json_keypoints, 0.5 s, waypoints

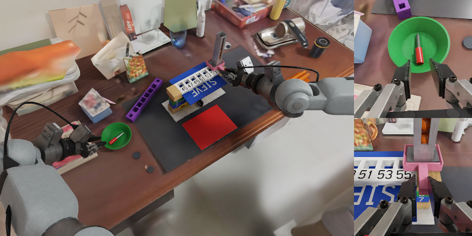R 698 -112 160, 88 12 -47, 14 -99 1, 18. L 668 400 78, 29 -55 -78, -92 -37 -8, 24. Camera 231 308 814, 47 -22 -86, -44 -90 -1
{"right": {"points": [592.3, -126.5, 215.7, 694.9, -93.1, 159.8, 700.2, -130.6, 160.0]}, "left": {"points": [632.5, 466.3, 171.7, 647.3, 391.6, 76.4, 687.9, 407.9, 80.1]}}

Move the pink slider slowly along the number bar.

{"right": {"points": [588.4, -106.1, 214.7, 691.1, -71.3, 159.9, 696.7, -108.1, 159.8]}, "left": {"points": [631.9, 466.5, 171.4, 646.7, 391.6, 76.1, 688.5, 408.3, 80.3]}}
